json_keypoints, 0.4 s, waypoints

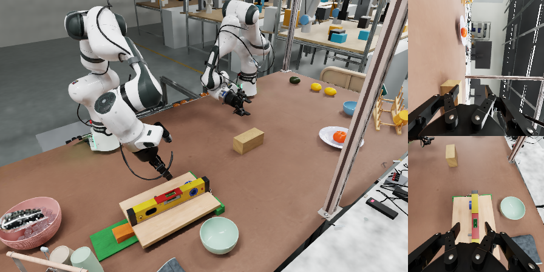R 595 -513 220, 5 43 -90, 99 -10 0, 68. L 341 183 144, 100 -2 1, -1 1 100, 73. Camera 1270 -850 857, -67 51 -55, 61 79 -1
{"right": {"points": [589.7, -564.0, 328.2, 551.9, -508.3, 219.6, 639.0, -517.4, 219.9]}, "left": {"points": [220.9, 185.6, 143.1, 340.5, 183.4, 190.6, 341.3, 182.3, 98.0]}}

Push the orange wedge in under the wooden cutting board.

{"right": {"points": [594.0, -564.8, 327.1, 554.9, -511.0, 218.0, 642.6, -519.6, 217.8]}, "left": {"points": [221.1, 185.3, 142.9, 340.6, 183.3, 190.2, 341.5, 182.1, 97.9]}}
